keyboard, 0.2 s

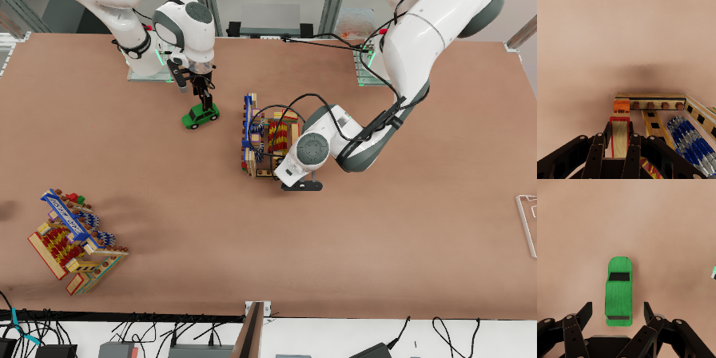R -261 832 596, -23 97 -12, -48 -1 88, 81. L 99 830 333, 1 96 27, -100 0 2, 31. Camera 935, 0 95 32, 100 0 0

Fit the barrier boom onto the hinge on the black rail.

L> f1 s1 x31
